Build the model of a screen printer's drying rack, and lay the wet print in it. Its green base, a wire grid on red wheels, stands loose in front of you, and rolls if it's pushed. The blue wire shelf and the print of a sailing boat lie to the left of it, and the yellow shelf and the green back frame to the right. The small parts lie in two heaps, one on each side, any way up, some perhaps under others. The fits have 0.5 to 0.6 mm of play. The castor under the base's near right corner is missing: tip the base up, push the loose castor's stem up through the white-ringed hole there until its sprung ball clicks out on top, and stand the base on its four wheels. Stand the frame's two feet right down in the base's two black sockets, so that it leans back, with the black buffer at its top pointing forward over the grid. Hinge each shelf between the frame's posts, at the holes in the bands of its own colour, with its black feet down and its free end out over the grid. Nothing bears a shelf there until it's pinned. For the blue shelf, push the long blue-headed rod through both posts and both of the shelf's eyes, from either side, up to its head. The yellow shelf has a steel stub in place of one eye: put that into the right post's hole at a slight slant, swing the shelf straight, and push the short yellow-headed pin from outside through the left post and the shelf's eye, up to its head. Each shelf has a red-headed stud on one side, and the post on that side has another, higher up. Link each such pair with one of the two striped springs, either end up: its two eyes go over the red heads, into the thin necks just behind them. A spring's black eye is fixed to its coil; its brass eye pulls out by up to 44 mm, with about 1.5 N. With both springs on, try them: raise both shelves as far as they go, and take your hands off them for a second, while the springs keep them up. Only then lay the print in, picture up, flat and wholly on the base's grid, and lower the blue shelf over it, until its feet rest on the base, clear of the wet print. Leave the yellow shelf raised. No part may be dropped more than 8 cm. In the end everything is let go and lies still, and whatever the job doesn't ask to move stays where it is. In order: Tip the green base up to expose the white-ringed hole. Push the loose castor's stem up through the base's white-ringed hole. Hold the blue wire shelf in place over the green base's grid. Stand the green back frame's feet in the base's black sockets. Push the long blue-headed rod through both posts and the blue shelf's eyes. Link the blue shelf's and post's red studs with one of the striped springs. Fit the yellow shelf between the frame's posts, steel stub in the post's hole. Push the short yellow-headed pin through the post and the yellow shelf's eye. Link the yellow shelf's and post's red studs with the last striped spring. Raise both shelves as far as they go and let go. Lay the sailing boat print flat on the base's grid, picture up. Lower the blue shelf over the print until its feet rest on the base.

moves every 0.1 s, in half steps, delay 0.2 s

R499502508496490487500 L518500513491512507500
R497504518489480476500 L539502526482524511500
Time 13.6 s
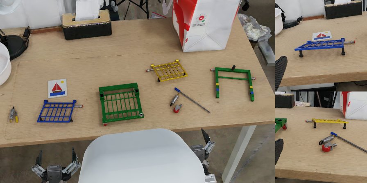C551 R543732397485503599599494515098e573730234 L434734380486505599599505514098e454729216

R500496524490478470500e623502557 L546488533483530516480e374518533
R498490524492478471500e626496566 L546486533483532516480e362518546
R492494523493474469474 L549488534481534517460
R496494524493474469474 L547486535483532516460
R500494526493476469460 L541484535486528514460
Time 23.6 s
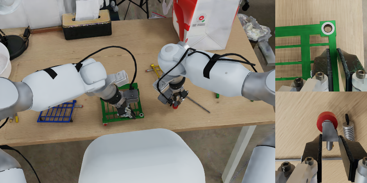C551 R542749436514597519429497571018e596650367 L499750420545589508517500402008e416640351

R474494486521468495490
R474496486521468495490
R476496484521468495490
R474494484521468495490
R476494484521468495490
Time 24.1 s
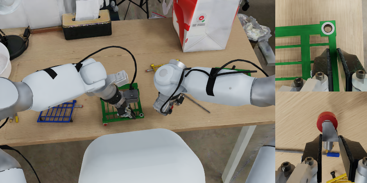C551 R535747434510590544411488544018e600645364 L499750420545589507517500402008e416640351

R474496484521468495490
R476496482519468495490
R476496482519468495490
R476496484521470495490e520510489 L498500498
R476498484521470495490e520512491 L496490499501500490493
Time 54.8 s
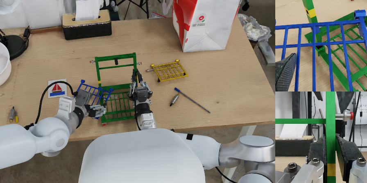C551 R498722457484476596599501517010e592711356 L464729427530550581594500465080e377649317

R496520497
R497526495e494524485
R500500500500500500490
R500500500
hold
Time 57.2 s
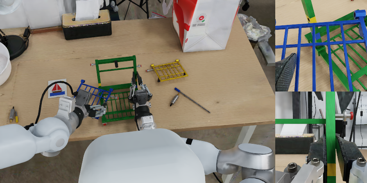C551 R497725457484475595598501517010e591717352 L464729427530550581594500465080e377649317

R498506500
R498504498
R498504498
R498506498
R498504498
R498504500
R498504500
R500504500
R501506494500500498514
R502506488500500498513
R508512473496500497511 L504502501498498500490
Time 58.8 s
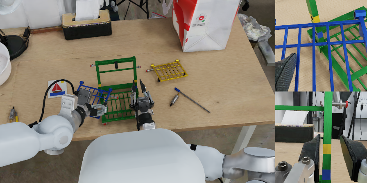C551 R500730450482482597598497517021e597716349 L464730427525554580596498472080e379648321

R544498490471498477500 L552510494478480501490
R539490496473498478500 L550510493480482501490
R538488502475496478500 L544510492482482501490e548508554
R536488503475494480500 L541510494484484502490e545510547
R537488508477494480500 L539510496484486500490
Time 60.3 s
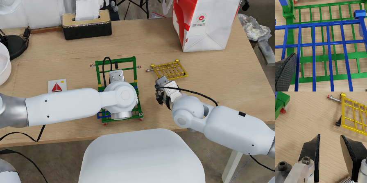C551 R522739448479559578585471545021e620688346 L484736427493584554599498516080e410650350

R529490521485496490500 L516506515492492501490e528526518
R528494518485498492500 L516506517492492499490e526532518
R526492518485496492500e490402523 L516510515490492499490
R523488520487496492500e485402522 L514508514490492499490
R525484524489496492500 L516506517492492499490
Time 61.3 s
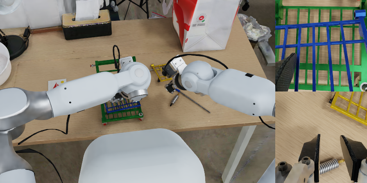C551 R531742452481582555576478560022e614654356 L490738433488590543596500527080e421658357

R522492517489498494500e457432514
R520490517491498495500
R520492517491498495500 Le502512502
R517496511489498494500e454450511 Le502514502
R518496513489498494500e448448512
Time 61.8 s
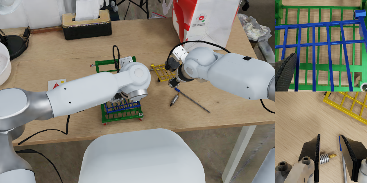C551 R535742454482588544574482565022e606640359 L489738433488590543596500527080e421658357

R520492517491498495500
R520494515490498497500
R519496511488498496500e452470511
R519496511489498494500e446468512
R518494515491498495500
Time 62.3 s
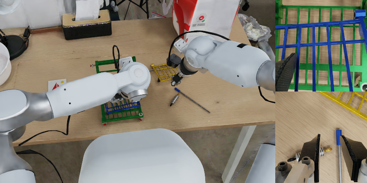C551 R538743454483593533571489569022e595633362 L489738433488590542596500527080e420660357

R516496513490500497500
R519500509490500497500e453486513
R517500507490498497500
R517496511491498495500
R517498511488500496500e449500517
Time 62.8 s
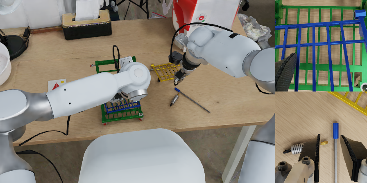C551 R541743455485596522570494572022e584629365 L489738433488590542596500527080e420660357

R517504509488498496500
R521502511491498495500
R513500508494500497500
R505500505e479498503
Re486494500
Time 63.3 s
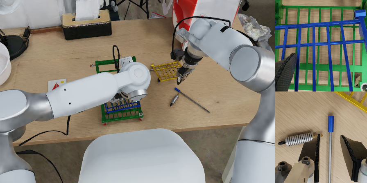C551 R544743456487598513568500573022e574630369 L489738433488590542596500527080e420660357

R504498503
R502494502
R502494502
R500496502
hold
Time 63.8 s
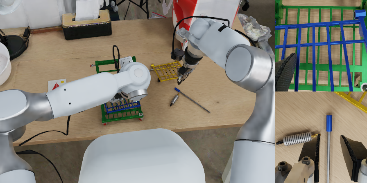C551 R544744457488599512568500573022e572630369 L489738433488590542596500527080e420660357

hold
R497520504 L501500508
R495542507 L499498518
R491556507 L506498517
R489552506e471528516 L510500512
R493532505e470514510 L511500506
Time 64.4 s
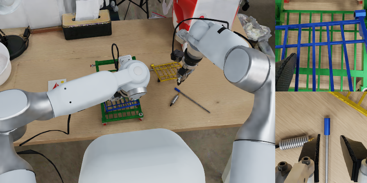C551 R544748458487598512569500573022e571632370 L488738435487590542596501528080e421660357

R502528502 L510500503
R499528504 L510500501
R497526504 L510500500
R496522501 L508500501500506500490
R495518503e481506503 L506500503500508500490
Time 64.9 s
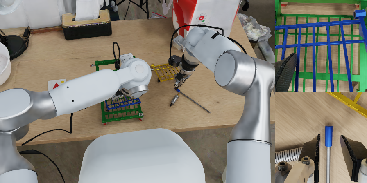C551 R543755459487598512568500573022e567637373 L490738436487590542596500528080e422660358

R496512501e479502503 Le496510499
R502510500 L500500502500506500490e494510499
R502506502 L500502500500508500490
R500506500 L500500500500508500490
R498504500 L500500500500508500490
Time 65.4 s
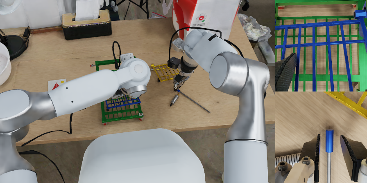C551 R542758460487598512568500573022e564639374 L490738437489590543597501523080e422661357

L499500504500508500490
L499500506
Re486496500 L499498508
Re484496500 L498498512
R504500501500498498478 L499498508
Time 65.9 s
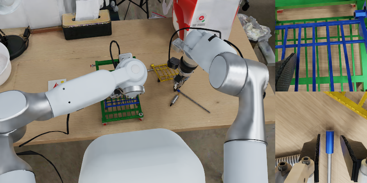C551 R542758460487598512568500573022e564639374 L489738438491590543598501518080e420661357

R502500500500500500478 L501498504
R500500500500500502486
R500500500500500502492
R502500500500500500492
R500500500500500500492
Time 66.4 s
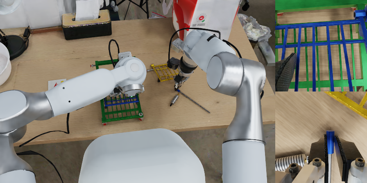C551 R542759459487598512568500573009e563639374 L489738439491590543598501519080e420661357

hold
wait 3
R500476500502498500492
R500454500502494498492
R504450503507486497492
R504462503511478496492
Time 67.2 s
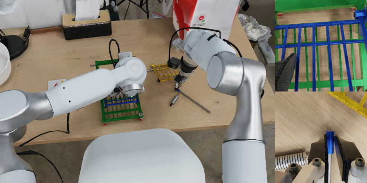C551 R542756459487598512567500574009e562637373 L489738439491590543598501518080e420661357

R503480496511472496492
R504488499511468496492
R506492499511466494492
R507490497513466494492e530482488
R505490497513466494492e536482487
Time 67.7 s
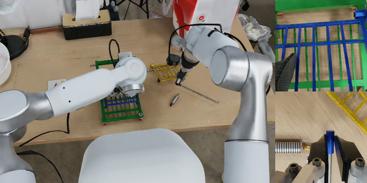C551 R542750460487597518550491586009e563630371 L489738439491590543598501518080e420661357

R496488497512468498492
R498490498511466496492
R502490498511466494492
R506490499509466491492e522490491
R504490499510466489492e526492492
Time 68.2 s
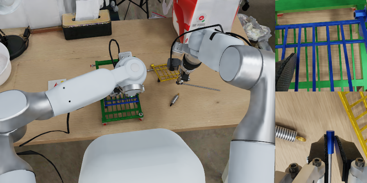C551 R543748460485596525517478596009e568626368 L489738439491590543598501518080e420661357

R498490500511466494492
R496490499511466494492
R502490498509466491492
R506490501510466489492
R504492501510466489492e517494493
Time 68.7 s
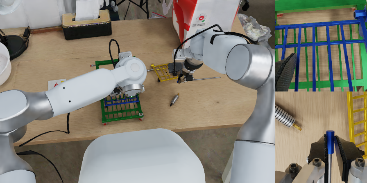C551 R544746460484594529485469594009e571624366 L489738439491590543598501518080e420661357

R502492498510466489492e521496493
R496492499509468493492
R498490500509468491492
R502492500510466489492
R502492500510466487492
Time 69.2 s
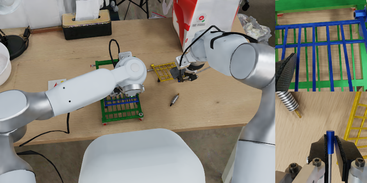C551 R545745460484593532454464581009e572622365 L489738439491590543598501518080e420661357

R502494500508466487492e513496494
R502494498508466487492e519498495
R498492500507468491492
R496494497506466489492
R500492500508466487492
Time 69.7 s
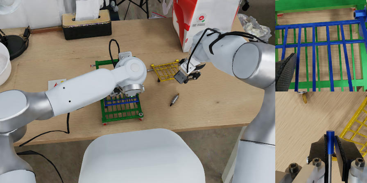C551 R546743461484593534427466560009e573620364 L489738439491590543598501518080e420661357

R500494500508466487492e511498496
R502494498506466487492e519500497
R498494502508468489492
R496496501505482495492
R496498497
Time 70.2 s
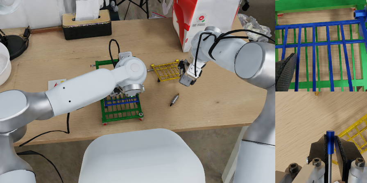C551 R547742461485592535409473532009e574619363 L489738439491590543598501518080e420661357

hold
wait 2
R500496500503486492492
R502496500504472486492
R498496500504466484492
R502496502504468484492e510504500
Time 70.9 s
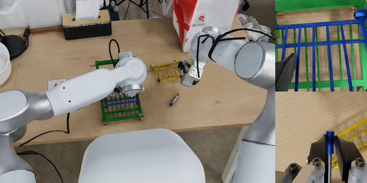C551 R547742461486592535405477520009e574619363 L489738439491590543598501518080e420661357

R502496502504468486492e514504500
R496496501504468488492
R498498500504468486492
R500498500504468486492
R502498500502468484492
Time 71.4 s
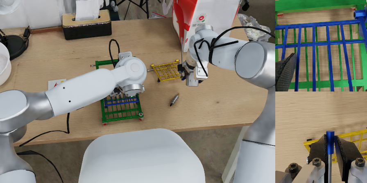C551 R547741461488593535401491490009e574619363 L489738439491590543598501518080e420661357

R502500500502468484492
R500498502502468484492
R502498500502468484492
R502498502502468484492
R499498504502468484492
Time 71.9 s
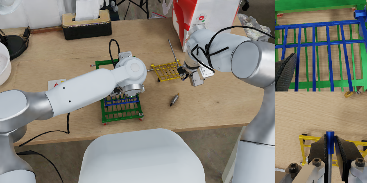C551 R548741461491594534408505461009e572618363 L489738439491590543598501518080e420661357

R501498504500468484492
R502498502500468484492
R502500502500468484492
R500502502498468486492
R501500504498468486492
